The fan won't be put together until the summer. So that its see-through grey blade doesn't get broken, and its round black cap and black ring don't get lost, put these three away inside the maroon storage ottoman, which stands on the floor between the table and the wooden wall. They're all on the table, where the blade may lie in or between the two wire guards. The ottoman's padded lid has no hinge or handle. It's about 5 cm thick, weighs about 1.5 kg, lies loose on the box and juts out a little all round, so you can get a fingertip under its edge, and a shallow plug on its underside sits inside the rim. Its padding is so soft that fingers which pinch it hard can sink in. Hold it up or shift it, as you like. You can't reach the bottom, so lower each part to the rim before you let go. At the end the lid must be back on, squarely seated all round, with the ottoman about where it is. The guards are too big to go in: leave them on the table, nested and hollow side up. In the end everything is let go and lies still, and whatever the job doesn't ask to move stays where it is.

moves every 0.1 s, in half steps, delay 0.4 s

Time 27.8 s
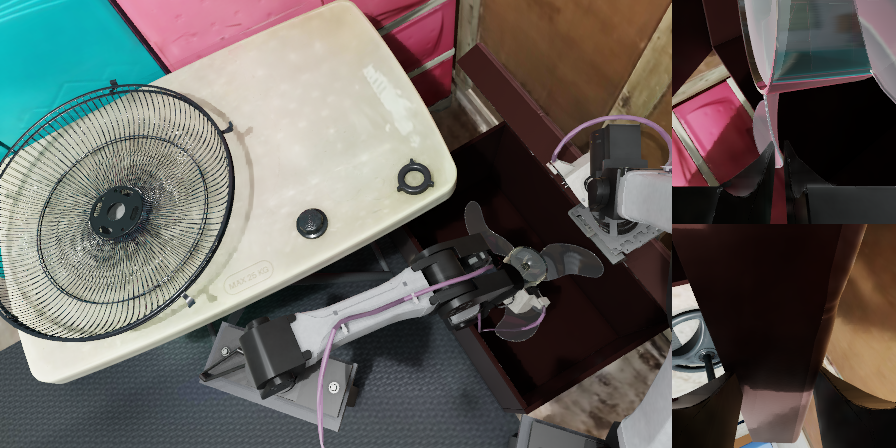C567 R589707313537592515581461544049 L541779340539558572461581456007

L470518503497496509540
L466520502498496511517
L465520500498496511511
L465520500498496511500
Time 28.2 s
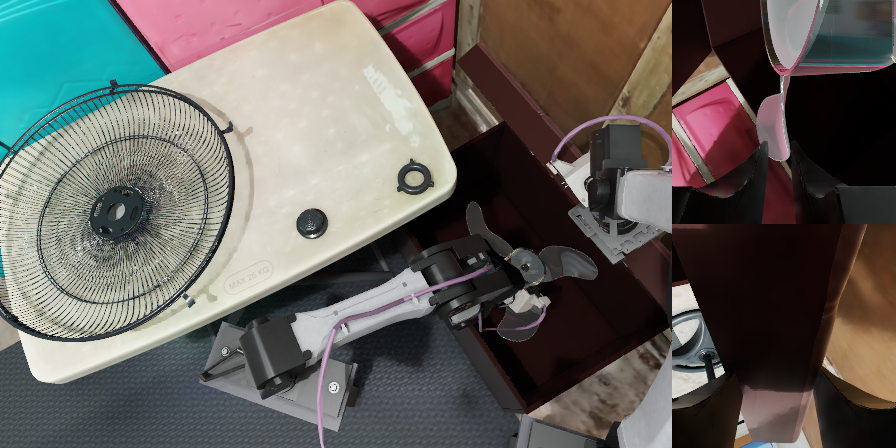C567 R589707313537592515581461544049 L542779341539557572462581456045

L465520500498496511500
L465520500498496511500
L465522500496496511500
L467520498496498511500
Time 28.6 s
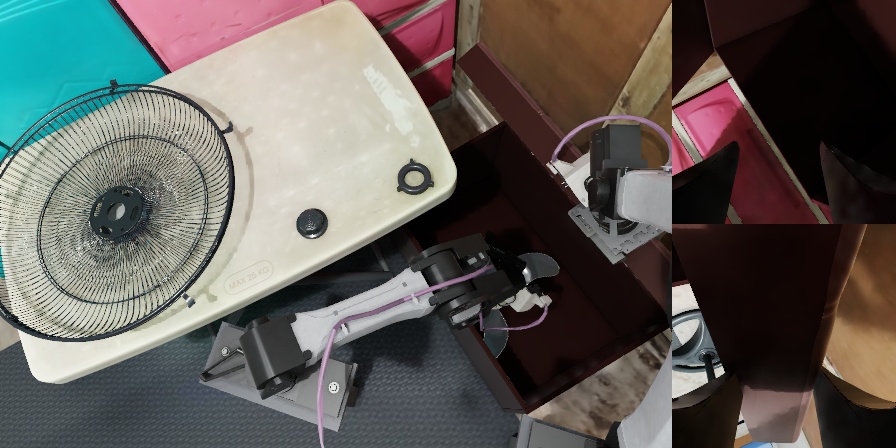C567 R589707313537592515581461544049 L542778341539557572462582456061

L471514495497498509500
L473498486497500507500
L470486479497500507500
L474458476
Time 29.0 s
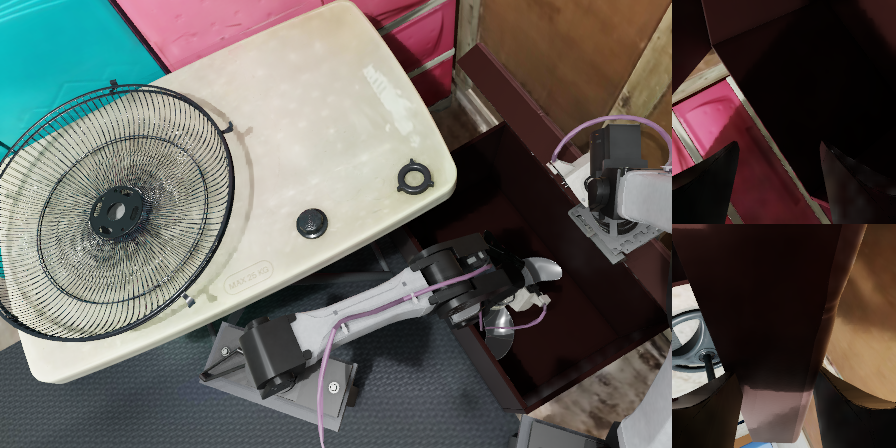C567 R589707313537592515581461544049 L540779342537558573462581456061

L498426486
L524412498505500493500
L537414502504500489500
L528430499503500491500
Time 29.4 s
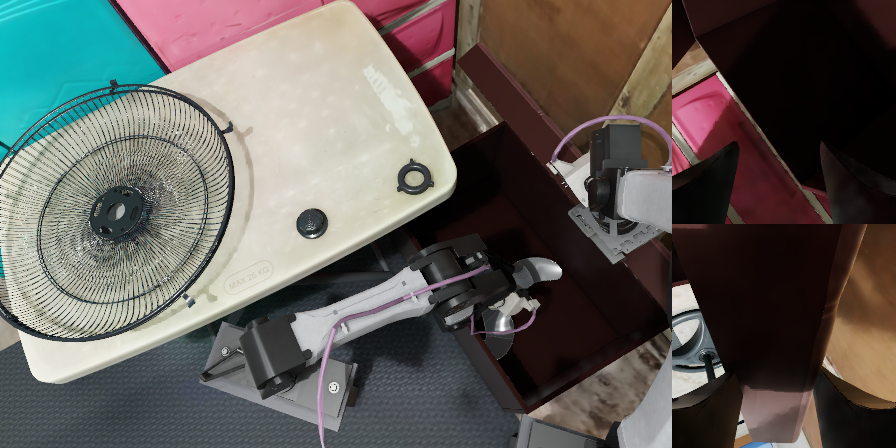C567 R589707313537592515581461544049 L531782338533562571456577453061

L515442495
L513450496
L518452497
L522454498501500494500
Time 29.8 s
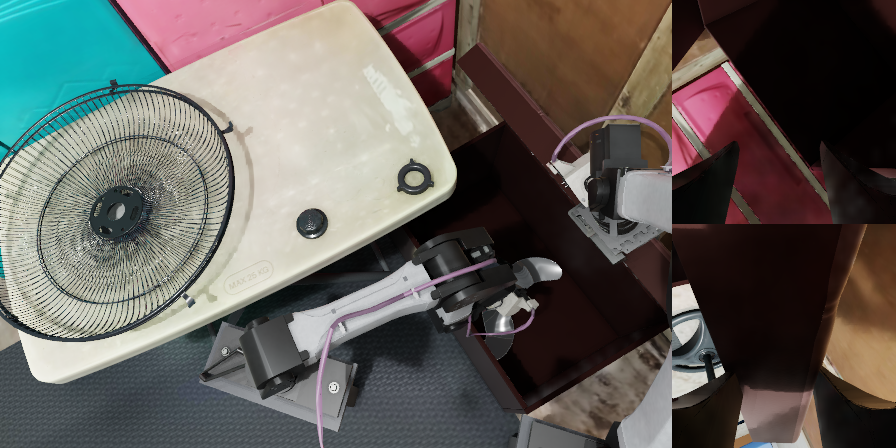C567 R589707313537592515581461544049 L533771338534561572458578454061

L522454500503500493500
L520454501503500493500
L518454501
L518458501
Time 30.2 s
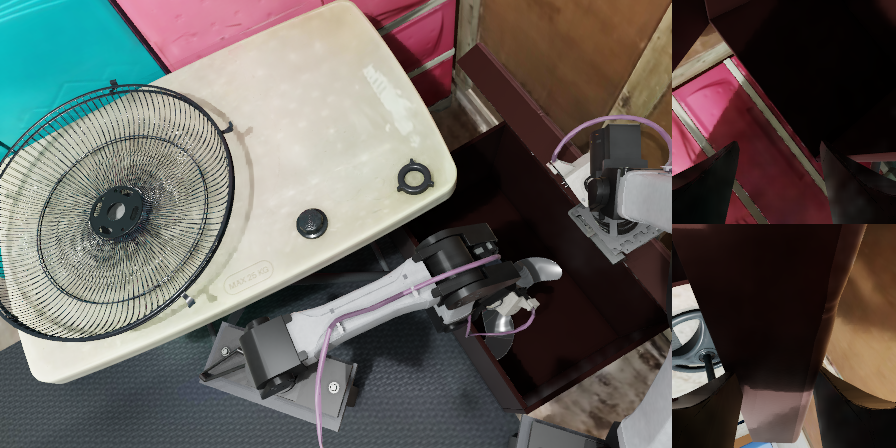C567 R589707313537592515581461544049 L532768337533561572457578453061

L520462501
L520468501
L520470499
L520472499
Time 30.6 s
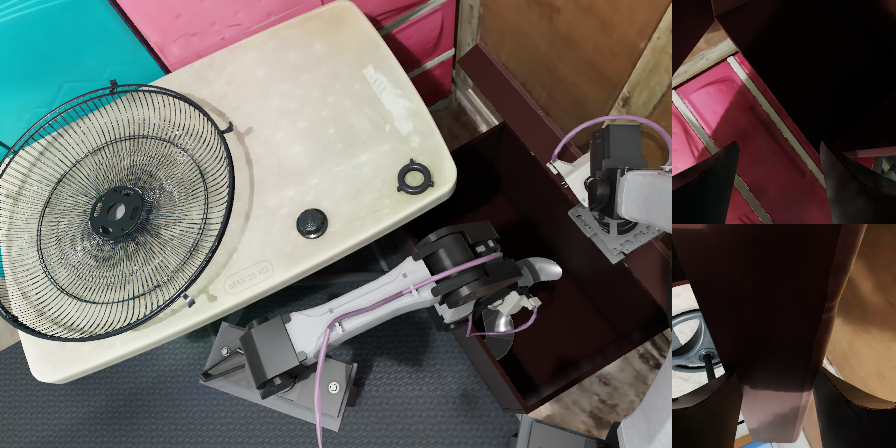C567 R589707313537592515581461544049 L532765337533561572458578454061

L518472499
L518472499
L518472501
L518472501
L518472499
L518472499
L518472499
L518472501
L518472501
L518476501
L514480500
L512482498
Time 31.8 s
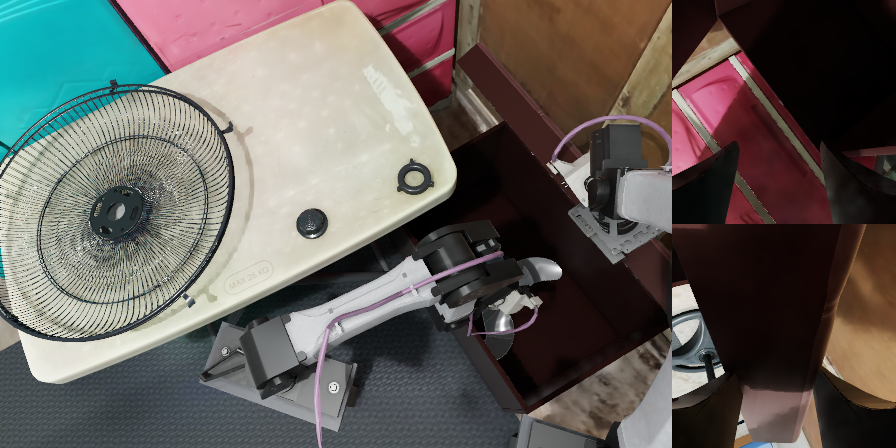C567 R589707313537592515580461544049 L532765337533561572458578454061

L512482500
L512482500
L512482500
L512482500
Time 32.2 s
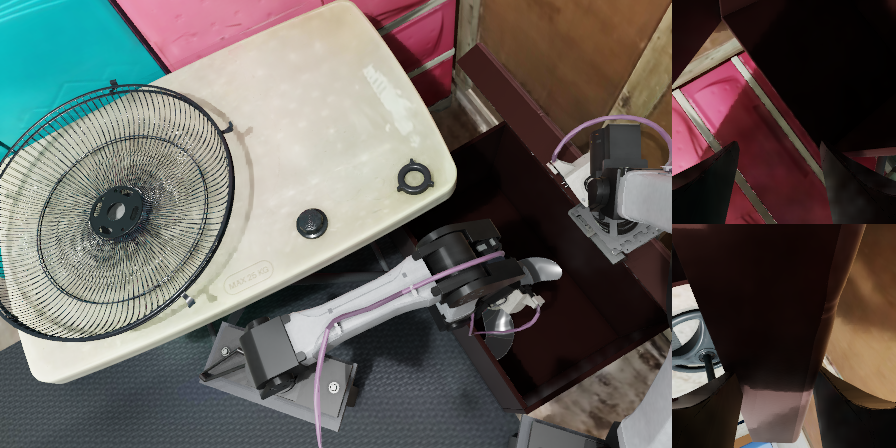C567 R589707313537592515580460544049 L533764337533560573458578454061

L512482500
L512484500
L508490501
hold
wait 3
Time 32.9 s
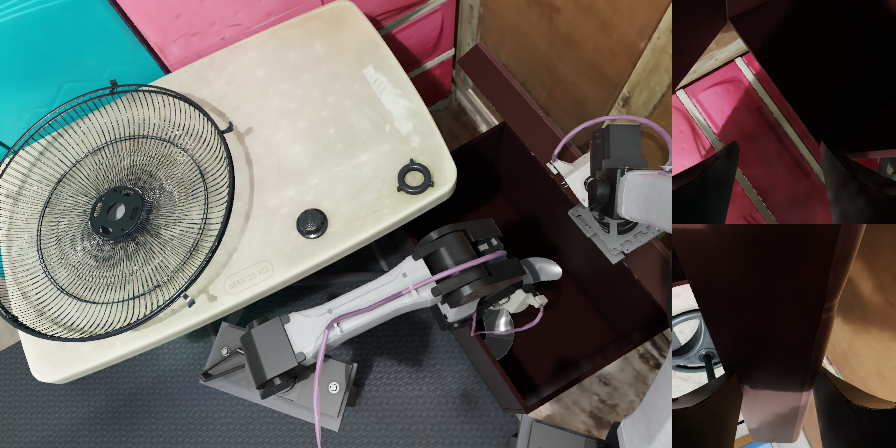C567 R589707313537592515580460544049 L535761337535559573460579455061

L495498497496500503500
L495496493492500503500
L491488483482496503526
L490482475474494504526
L490472463466492502515
L490468455461490499500
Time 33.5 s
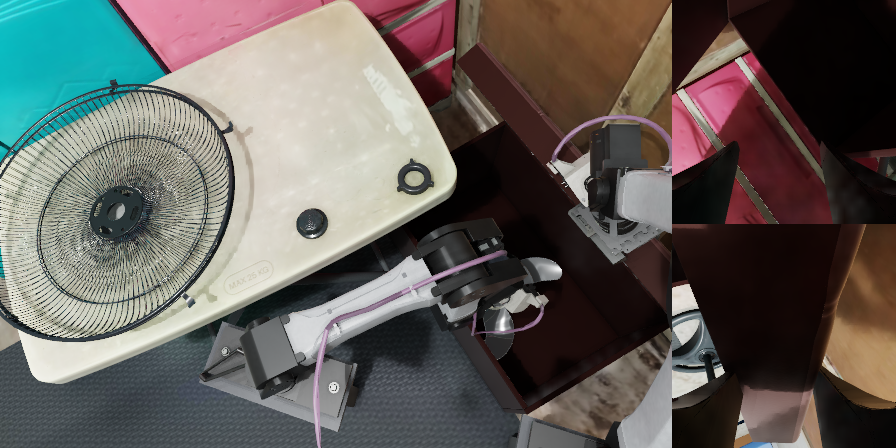C567 R589707313537592515580460544049 L534761337534560572459579454061

L487464447459486495500
L484464444456484493500
L480464441456482493500
L479462437456480493500
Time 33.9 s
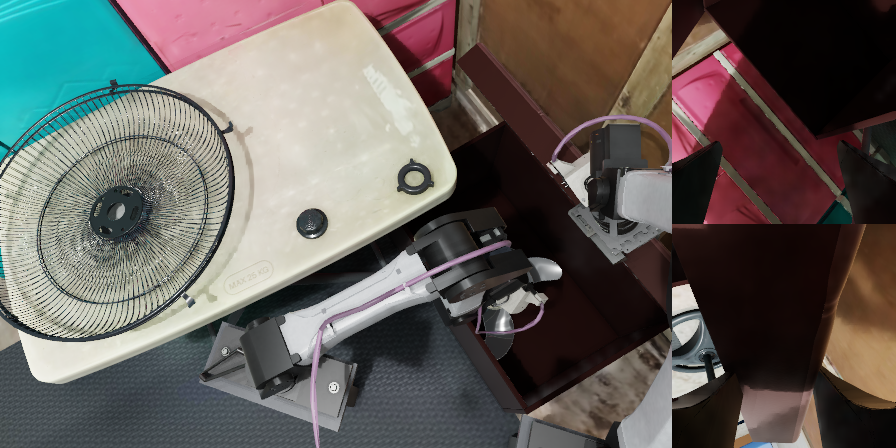C567 R589707313537592515580460544049 L530755332525572565457568441087

L474458433457478495500
L472454432457476495500
L470450432457472495500
L468446432457472495500
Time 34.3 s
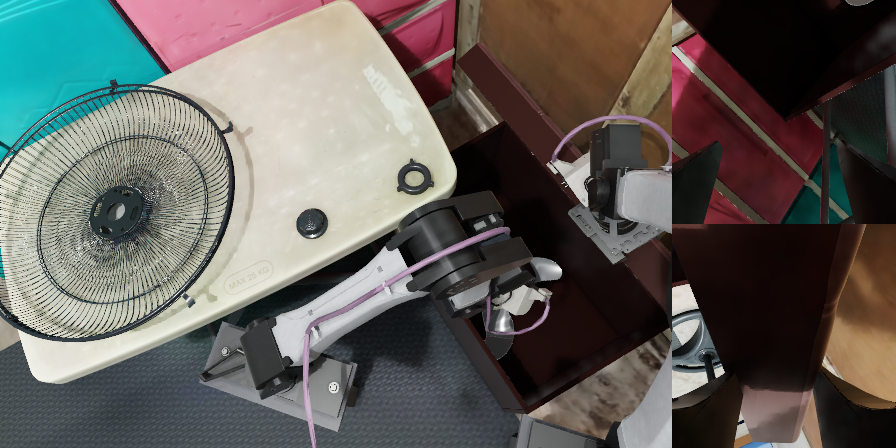C567 R589707313537592515580460544049 L525747325519584551463554424087

L464444433459470497500
L460440434459468499500
L456438435459466499500
L456436435462464501500
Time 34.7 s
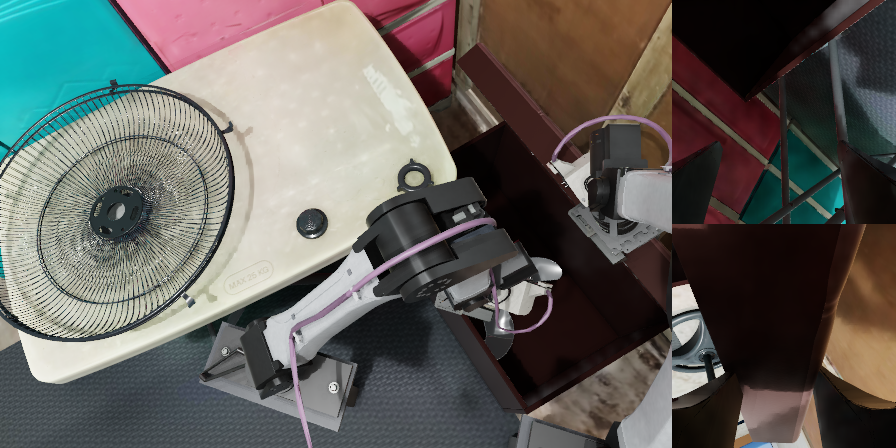C567 R589707313537592515580460544049 L519736315511593535473537411087

L455432439462462501500
L454430443464460502500
L457428449464458502500
L459424452466458502500
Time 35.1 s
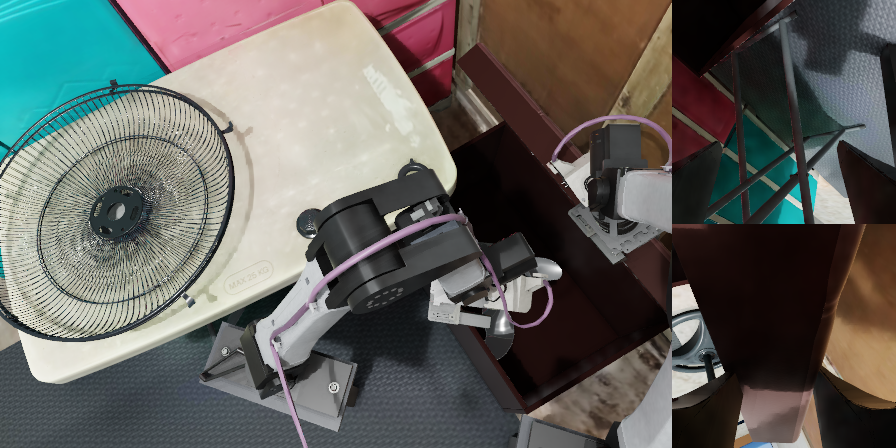C567 R589707313537592515580460544049 L512724305505598520487520403087

L469418461467458500500
L478410469469458499500
L496402490475458494500
L516396511480458491500
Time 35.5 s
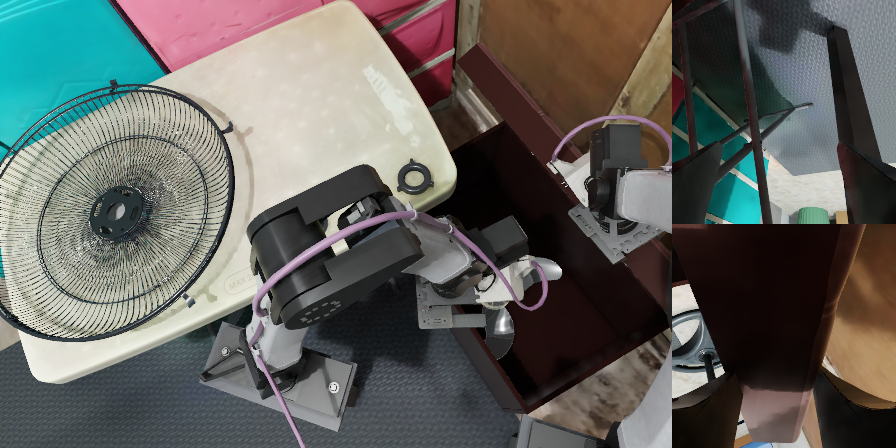C567 R589707313537592515580460544049 L503710298498600504506505400087

L531396537490462488500
L538400552494466487500
L537410573500470486500
L537416587504474485500
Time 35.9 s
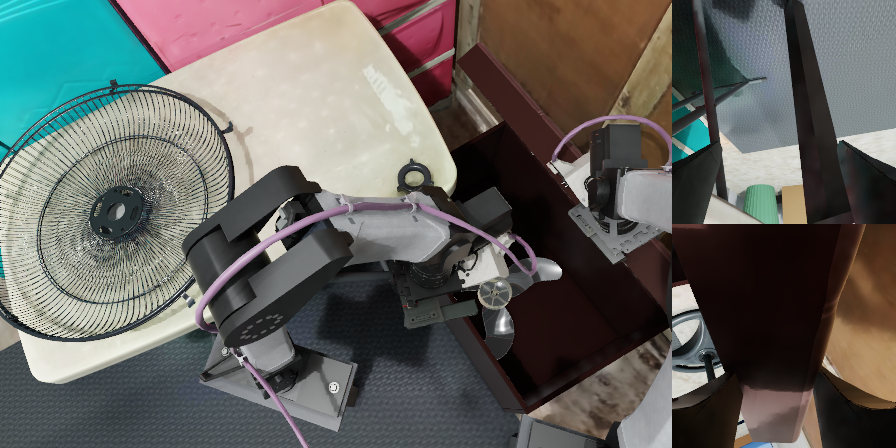C567 R589707313537592515580460544049 L497694295496600492528493404087

L532432588506480489500
L525448583507486493500
L517466574504488497500
L508480580504488501500
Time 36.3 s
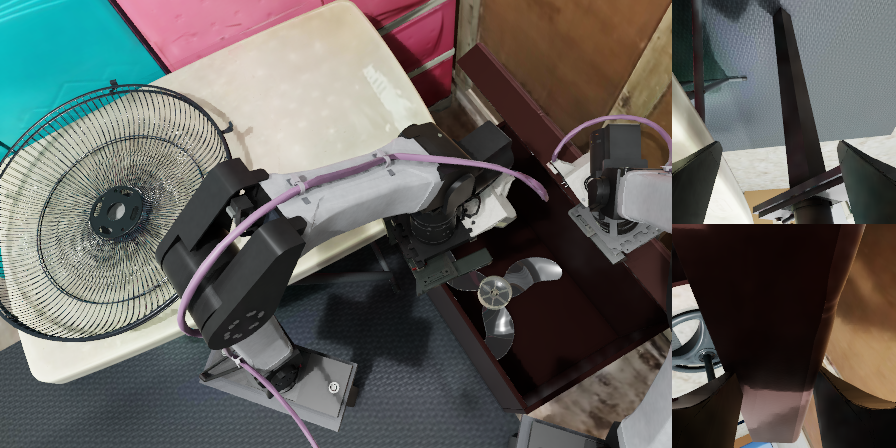C567 R589707313537592515580460544049 L501679304502600492542492410087

L503484587506490501500
L500488581507492503500
L493506574505496503500
L490522569503498504500
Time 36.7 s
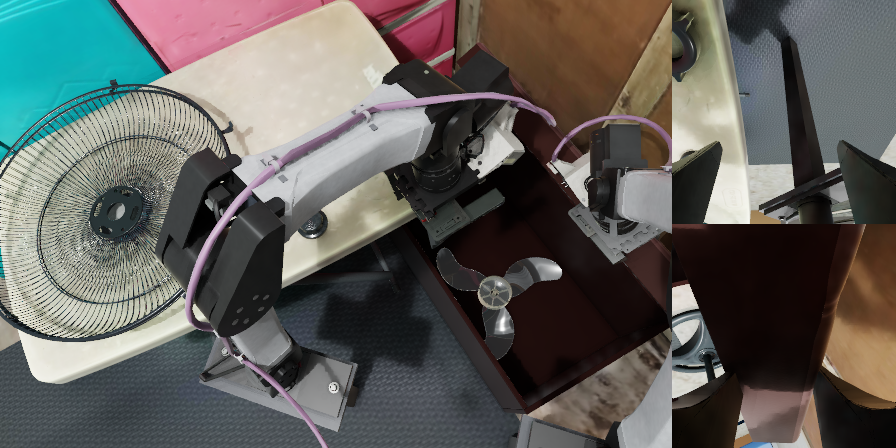C567 R589707313537592515580460544049 L506667319510600501551495414087

L486530559499500506500
L490536550
L495538539
L494538534
